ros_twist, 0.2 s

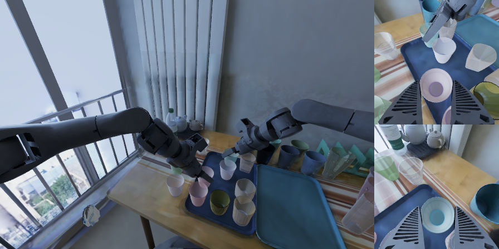R 469 -190 75, 52 24 -82, 42 -91 0, 80. L 335 -45 75, 33 -47 -82, -82 -57 0, 77. Base. Camera -118 26 580, 87 1 -50, 0 -100 0

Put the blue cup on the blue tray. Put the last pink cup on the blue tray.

right_twist: {linear: {x: 0.000, y: 0.002, z: -0.004}, angular: {x: 0.01, y: 0.00, z: -0.01}}
right_gripper: {position: 0.090}
left_twist: {linear: {x: 0.001, y: -0.002, z: -0.004}, angular: {x: -0.01, y: 0.01, z: 0.00}}
left_gripper: {position: 0.092}
cmd_vel: {linear: {x: 0.000, y: 0.000}, angular: {z: 0.00}}
